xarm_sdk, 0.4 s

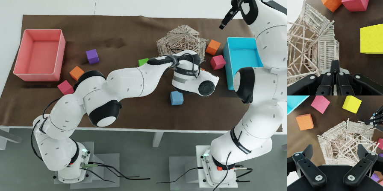R 595 -382 338, -10 22 -97, -79 58 21, 88. L 444 -264 144, 68 -7 -73, -67 -46 -59, 3. Camera -175 9 1197, 39 0 -92, 3 -100 1
right.set_servo_cartesian([595.4, -382.5, 337.9, 167.7, 6.6, -127.8])
right.set_gripper_position(849)
left.set_servo_cartesian([443.5, -264.2, 144.2, -141.1, -21.2, -71.4])
left.set_gripper_position(30)

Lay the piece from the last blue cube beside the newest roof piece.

right.set_servo_cartesian([595.4, -382.7, 338.0, 167.7, 6.5, -127.8])
right.set_gripper_position(850)
left.set_servo_cartesian([462.6, -260.8, 165.8, -138.4, -23.3, -69.7])
left.set_gripper_position(0)
